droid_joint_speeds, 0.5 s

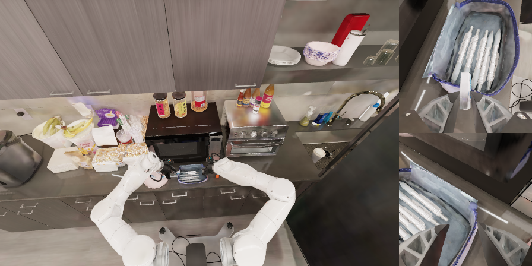R joints 18 -41 -31 -103 108 29 -11, 526 -89 80, 49 41 -77, 61 -79 -4, 33. L joints 18 -40 -20 -87 -30 42 -61, 501 115 82, 17 -52 -83, -96 -26 -3, 12. Camera -96 -18 1129, 67 -4 -74, -6 -100 -1

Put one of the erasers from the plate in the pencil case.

[-0.16, 0.00, 0.23, -0.25, 1.01, -0.59, -1.55, 0.45, -0.06, -0.81, 0.01, 0.66, 0.21, -0.29, -0.13, 1.00]
